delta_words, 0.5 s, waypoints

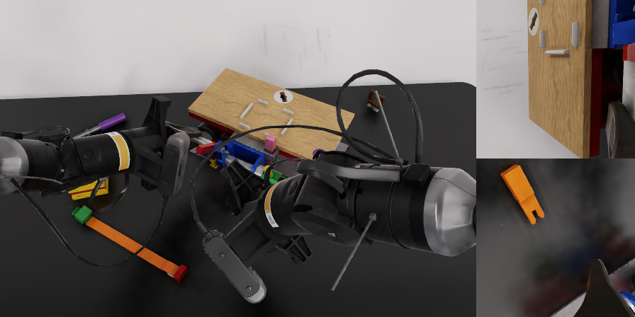R -3 465 270, -33 85 42, -62 -53 58, 33. L -89 470 418, 64 47 60, -25 87 -42, 11. Camera 567, -2 78 62, 100 3 0

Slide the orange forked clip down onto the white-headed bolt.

R left 4 down 21 near 33 tipnear 2 ccw 11 tipright 21 open 1 L right 7 up 1 near 4 cw 1 close 11
